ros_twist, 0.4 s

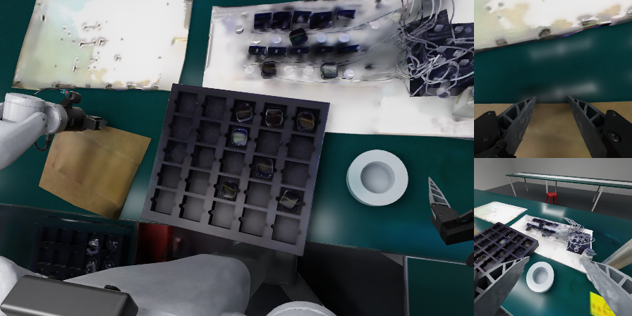R 246 -404 323, 75 29 -59, 37 -93 2, 82. L 372 457 12, 23 -5 -97, -21 -98 0, 52. Camera 166 -196 879, 14 23 -96, 10 -97 -22

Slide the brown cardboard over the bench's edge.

right_twist: {linear: {x: 0.000, y: 0.000, z: 0.000}, angular: {x: 0.00, y: 0.00, z: 0.00}}
right_gripper: {position: 0.082}
left_twist: {linear: {x: -0.058, y: 0.001, z: 0.000}, angular: {x: 0.00, y: 0.00, z: 0.00}}
left_gripper: {position: 0.052}
